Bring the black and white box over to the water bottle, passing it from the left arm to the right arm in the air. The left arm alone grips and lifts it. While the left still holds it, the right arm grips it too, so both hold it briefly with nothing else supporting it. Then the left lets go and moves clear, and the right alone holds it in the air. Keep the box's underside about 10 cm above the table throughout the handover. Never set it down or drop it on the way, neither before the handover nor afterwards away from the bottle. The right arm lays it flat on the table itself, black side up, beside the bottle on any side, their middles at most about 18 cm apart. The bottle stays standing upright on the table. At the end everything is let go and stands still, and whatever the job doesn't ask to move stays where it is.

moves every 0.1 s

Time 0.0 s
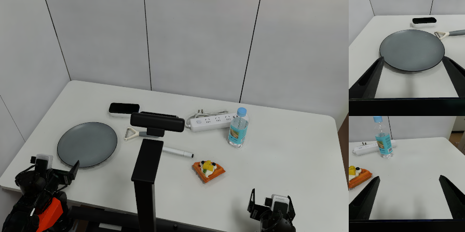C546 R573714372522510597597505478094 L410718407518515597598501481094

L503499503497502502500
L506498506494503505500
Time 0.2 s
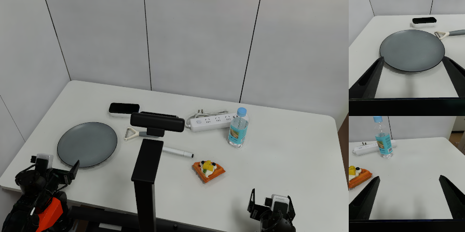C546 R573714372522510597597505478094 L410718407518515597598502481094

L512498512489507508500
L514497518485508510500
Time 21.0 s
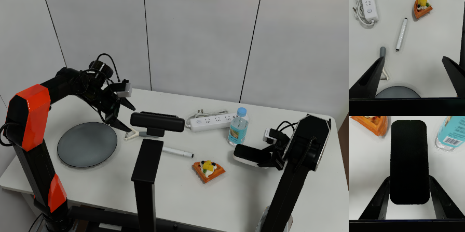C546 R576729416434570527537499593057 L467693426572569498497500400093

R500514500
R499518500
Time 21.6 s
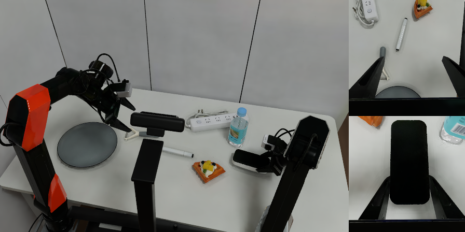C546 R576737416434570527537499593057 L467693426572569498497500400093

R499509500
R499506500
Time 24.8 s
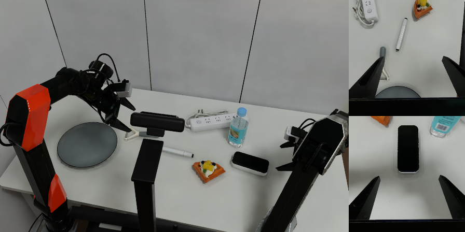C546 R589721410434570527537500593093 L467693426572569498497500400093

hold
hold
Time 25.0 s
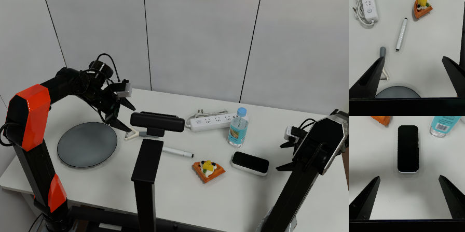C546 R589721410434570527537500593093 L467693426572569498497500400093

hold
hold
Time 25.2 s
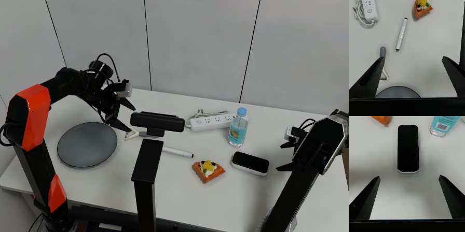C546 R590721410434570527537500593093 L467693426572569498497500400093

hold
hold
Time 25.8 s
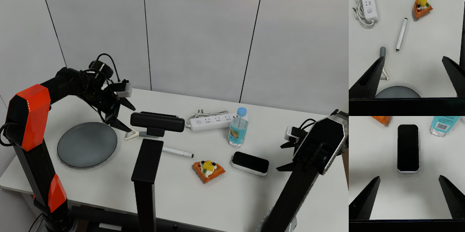C546 R590721410434570527537500593093 L467693426572569498497500400093

done
